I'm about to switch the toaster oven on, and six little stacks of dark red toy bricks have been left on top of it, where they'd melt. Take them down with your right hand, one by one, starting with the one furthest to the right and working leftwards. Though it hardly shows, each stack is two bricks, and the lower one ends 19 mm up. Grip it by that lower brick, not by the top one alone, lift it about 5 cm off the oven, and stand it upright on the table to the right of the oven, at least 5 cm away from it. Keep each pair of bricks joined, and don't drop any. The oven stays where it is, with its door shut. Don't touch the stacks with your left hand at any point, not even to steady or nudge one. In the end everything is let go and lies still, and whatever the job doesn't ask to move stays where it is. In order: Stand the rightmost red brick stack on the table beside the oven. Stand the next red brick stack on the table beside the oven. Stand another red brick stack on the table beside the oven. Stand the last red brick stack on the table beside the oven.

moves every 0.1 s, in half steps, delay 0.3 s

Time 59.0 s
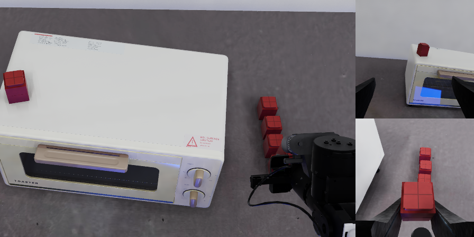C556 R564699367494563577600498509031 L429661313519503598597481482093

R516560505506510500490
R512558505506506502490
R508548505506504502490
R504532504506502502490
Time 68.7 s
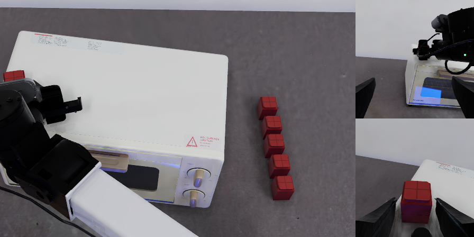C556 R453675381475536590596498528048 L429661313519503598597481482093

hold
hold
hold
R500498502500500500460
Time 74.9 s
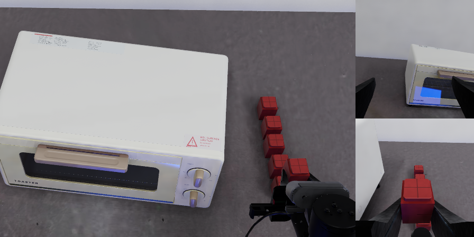C556 R565694357499538593600499501031 L429661313519503598597481482093

R508558503506500500490
R504560502
R502556502
R500546502
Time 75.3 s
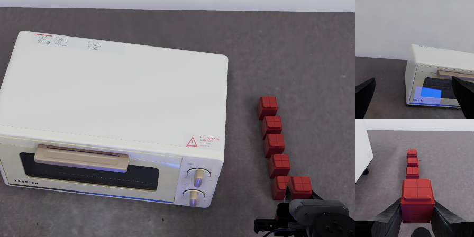C556 R568708356501538592600499500031 L429661313519503598597481482093

R498532504506498500490
R496526504
R496524502
R496522500
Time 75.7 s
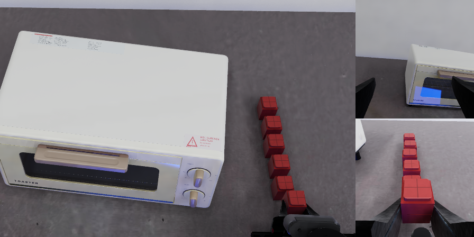C556 R569719356501537593600499499031 L429661313519503598597481482093

R496518500
R496514500
R496514500
R496512500
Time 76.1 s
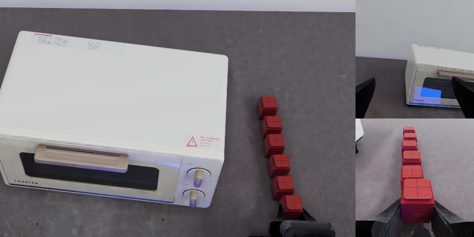C556 R569724357501536593600499499031 L429661313519503598597481482093

R496512500
R496512500
R496508500500498500521
R494506498498498500521
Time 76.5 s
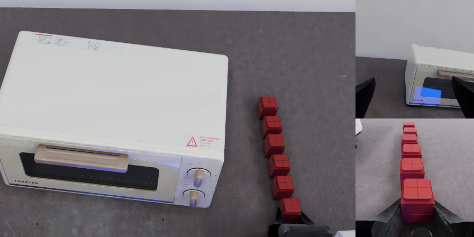C556 R569726357501536593600499499031 L429661313519503598597481482093

R496506496498498500518
R496504496
R496504496
R496504496
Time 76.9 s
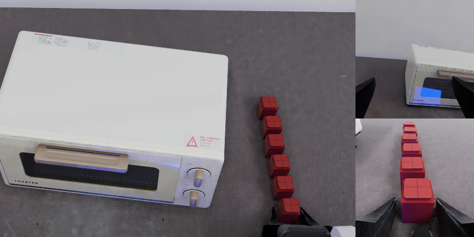C556 R569727357501535594600499499050 L429661313519503598597481482093

R496502498
hold
hold
hold
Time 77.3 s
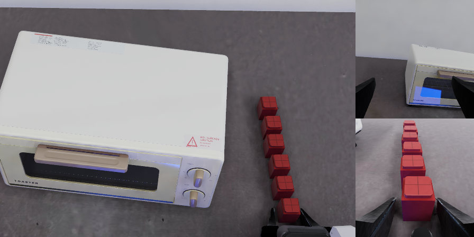C556 R569726356501536593600499499050 L429661313519503598597481482093

hold
R499470486
R500440474
R500426464
R501436456
R501444450494500498500
R501446448494500498500
R502474466492500499500
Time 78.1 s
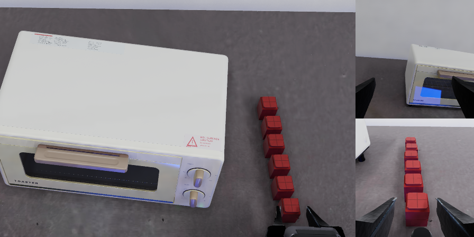C556 R569713351500533594600500500050 L429661313519503598597481482093

R503500484492502499500
R502510496494502500500
hold
R504498502
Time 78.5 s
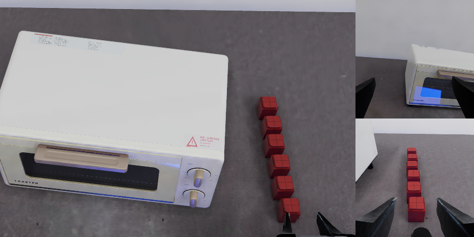C556 R569706344500536593600499500050 L429661313519503598597481482093

R504496502
R504496502
R502496502
R502498500
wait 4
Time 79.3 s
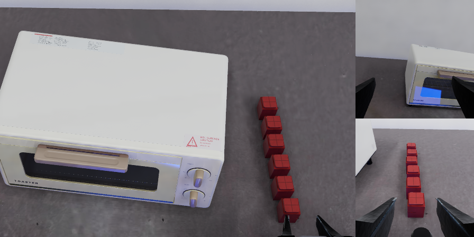C556 R569706344500536593600499500050 L429661313519503598597481482093

hold
hold
hold
hold
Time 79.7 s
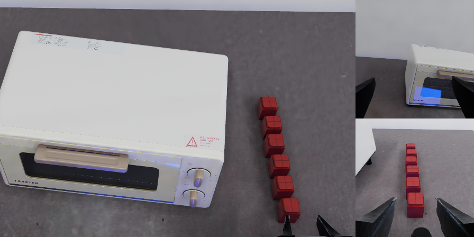C556 R569706344501536593600499500050 L429661313519503598597481482093

hold
hold
hold
hold
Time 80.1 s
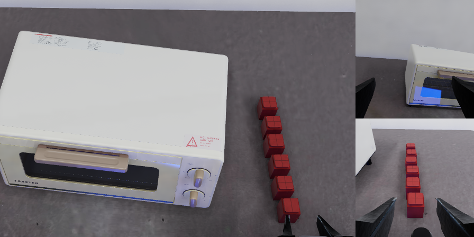C556 R569706344501536593600499500050 L429661313519503598597481482093

hold
hold
hold
hold
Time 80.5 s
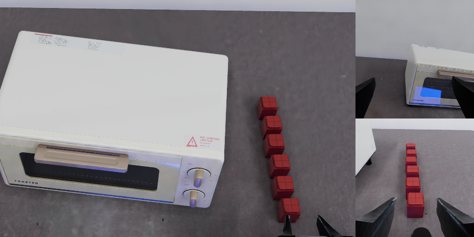C556 R569706344501536593600499500050 L429661313519503598597481482093

done
